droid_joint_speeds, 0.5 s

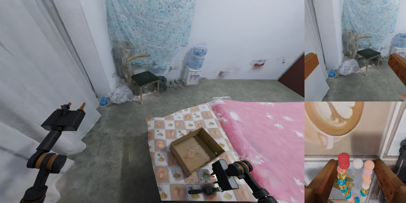R joints 119 -82 74 83 19 -85 -78, 372 -418 15, -2 17 -99, -100 -3 1, 37. L joints -100 -93 107 -132 30 31 -19, 629 420 462, 100 -1 1, -1 -100 0, 72. Base. Camera 228 -1 875, 72 0 -69, 0 -100 0

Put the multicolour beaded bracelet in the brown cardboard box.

[0.00, 0.00, 0.00, 0.01, 0.00, -0.01, 0.00, 0.56, 0.00, 0.00, 0.00, 0.00, 0.00, 0.00, 0.00, 0.00, 0.000, 0.000, 0.000]
